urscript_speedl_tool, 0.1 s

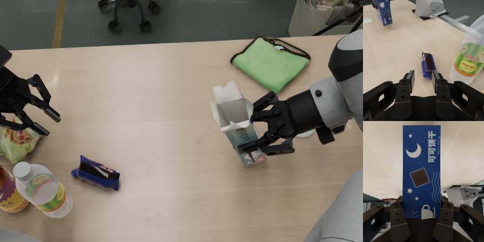R 133 674 338, -83 54 -13, 12 -4 -99, 47. L -286 667 366, 71 57 -41, -49 0 -87, 30. Camera 805, 0 88 48, 100 0 0

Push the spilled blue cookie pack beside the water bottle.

speedl(in_tool([0.040, 0.091, -0.063, -0.05, -0.54, -0.05]), a=5) # right
rq_move(236) # right
speedl(in_tool([0.000, 0.000, 0.000, 0.00, 0.00, 0.00]), a=5) # left
rq_move(164) # left
